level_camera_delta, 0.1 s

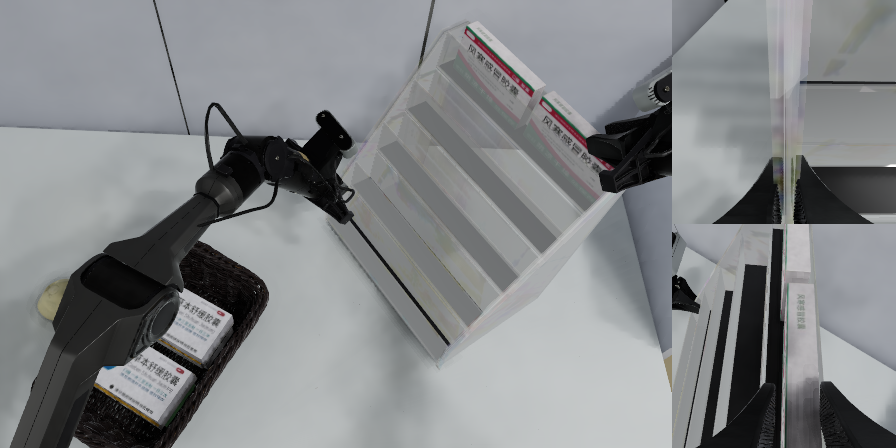R 331 544 436, -41 66 63, 82 -3 57, 25. L 39 816 541, 52 79 33, 55 -2 -83, 4. Camera 897, 3 86 50, 100 -4 0

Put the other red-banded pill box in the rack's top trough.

R500507499497501501507 L500500500500500500496
